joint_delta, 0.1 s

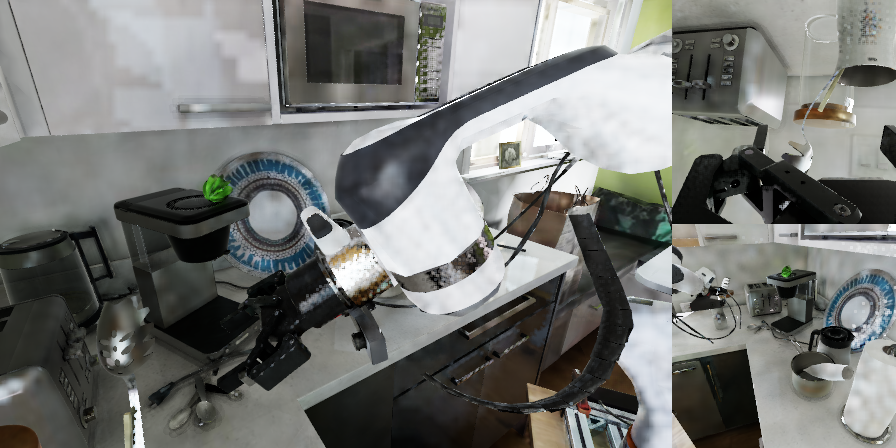R joints 65 -9 -28 -128 95 182 -107, 571 305 256, 68 52 -51, -65 75 -11, 87. Camera 305 525 540, 42 -84 -35, -90 -44 -2

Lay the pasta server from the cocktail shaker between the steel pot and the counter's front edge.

R500500500500501500500496
